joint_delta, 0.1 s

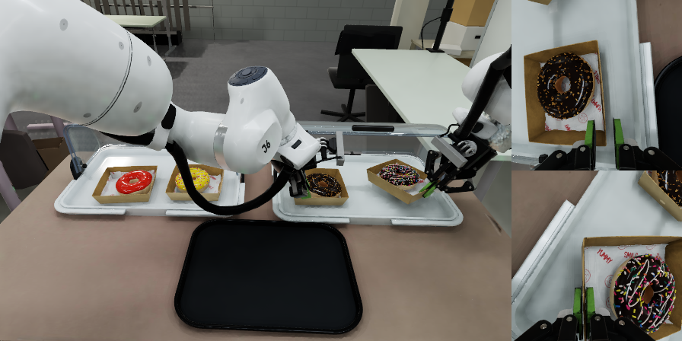R joints 8 6 -19 -124 35 123 -154, 542 -421 64, 3 46 -89, 82 49 29, 4. L joints -45 22 2 -107 -16 155 65, 526 -117 72, 26 -39 -88, -96 2 -29, 23. Camera -83 -5 546, 82 1 -57, 2 -100 1

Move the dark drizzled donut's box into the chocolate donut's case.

R497464496495476476520496 L491472508492517479480501
